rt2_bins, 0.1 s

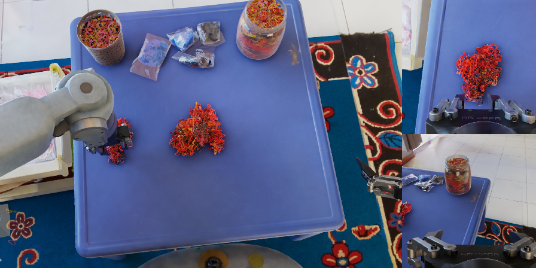R 302 -334 191, 78 22 -58, 26 -97 -1, 104. L 393 188 39, -1 1 -100, 14 -99 -1, 36. Camera 117 26 994, 29 -3 -96, -11 -99 0

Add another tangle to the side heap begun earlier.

0 128 128 128 128 128 128 0 126 109 136 129 127 124 143
